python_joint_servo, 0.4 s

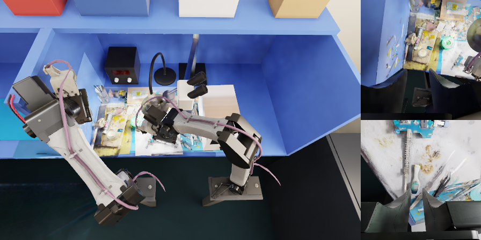R joints 57 105 72 -44 2 -21, 206 54 38, 15 18 -97, 97 -22 11, 20. L joints 41 62 86 -74 21 24, 201 342 295, 69 12 -71, 17 -99 0, 40. Camera -117 33 852, 46 -3 -89, -2 -100 2
right.servo_j([0.989, 1.829, 1.257, -0.763, 0.028, -0.372])
right.gripper.move(0.020)
left.servo_j([0.714, 1.090, 1.507, -1.293, 0.370, 0.414])
left.gripper.move(0.040)

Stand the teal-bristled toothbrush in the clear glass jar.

right.servo_j([0.993, 1.872, 1.256, -0.731, 0.038, -0.332])
